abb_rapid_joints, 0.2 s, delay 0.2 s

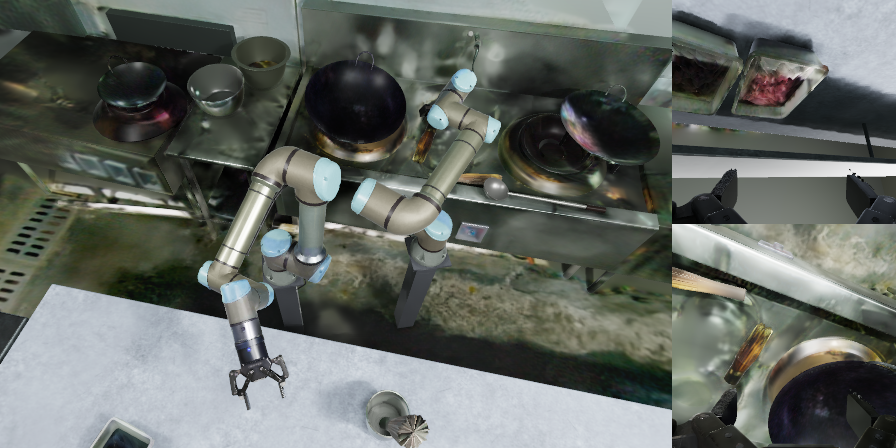R joints 45 -127 112 -95 -71 -40, 369 -359 416, 46 2 -89, 0 100 3, 88. L joints 235 -100 125 -169 -51 -20, -589 349 390, -87 -17 -46, 16 -99 7, 87. Camera -848 204 1561, 56 -8 -83, -14 -99 0
T_ROB_R: MoveAbsJ [45.3,-126.9,111.7,-94.6,-70.9,-40.1], vmax, fine, tool0;
T_ROB_R: g_MoveTo 87.6;
T_ROB_L: MoveAbsJ [234.7,-100.1,124.7,-168.5,-50.7,-20.3], vmax, fine, tool0;
T_ROB_L: g_MoveTo 86.8;

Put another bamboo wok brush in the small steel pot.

T_ROB_L: MoveAbsJ [231.9,-101.6,124.3,-166.5,-50.4,-20.5], vmax, fine, tool0;
T_ROB_L: g_MoveTo 87.2;
